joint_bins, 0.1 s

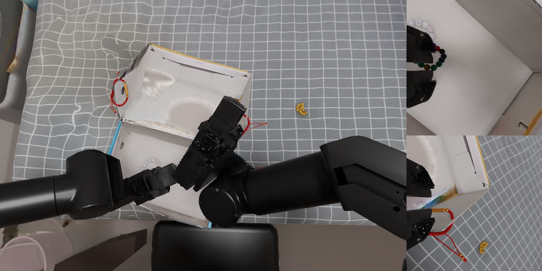R joints -109 -8 125 -117 -161 -60 -79, 472 -38 220, 53 -32 -78, -57 -82 -5, 18. L joints -104 54 -128 -129 90 48 19, 317 171 80, 17 -18 -97, -90 -42 -8, 11. Camera 304 2 868, 20 5 -98, 2 -100 -5

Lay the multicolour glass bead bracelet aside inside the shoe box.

125 130 125 126 127 127 125 59 128 128 128 128 128 128 128 0
